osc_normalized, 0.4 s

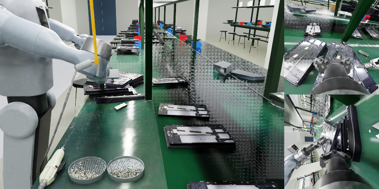R 260 359 77, -10 87 -49, 8 -48 -87, 0. L 322 485 76, 63 -16 -76, -8 -99 13, 103. Camera 467 -961 472, 1 95 -32, 100 -1 0

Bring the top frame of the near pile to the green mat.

[-0.006, -0.003, -0.009, -0.004, 0.001, 0.002, 1.00, 0.004, -0.003, 0.004, 0.000, -0.004, 0.001, -1.00]
